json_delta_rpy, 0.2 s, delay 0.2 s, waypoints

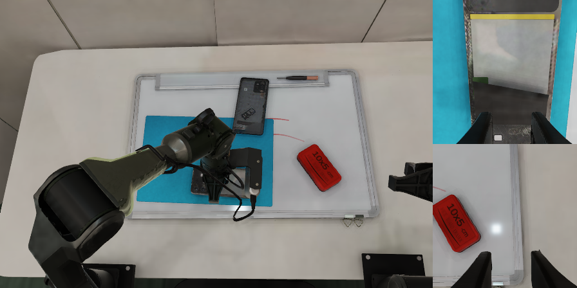R 198 -300 254, 55 5 -83, 1 -100 -6, 25. L 244 54 71, -1 0 -100, -100 5 1, 26. Camera 2 12 874, 37 5 -93, 2 -100 -5

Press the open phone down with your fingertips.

{"right": {"position": {"x": 0.0, "y": -2.2, "z": -1.8}, "rotation": {"roll": -0.5, "pitch": -0.2, "yaw": 0.3}}, "left": {"position": {"x": 0.3, "y": -3.1, "z": -1.8}, "rotation": {"roll": 0.1, "pitch": -0.5, "yaw": -0.7}, "grip": 0.25}}
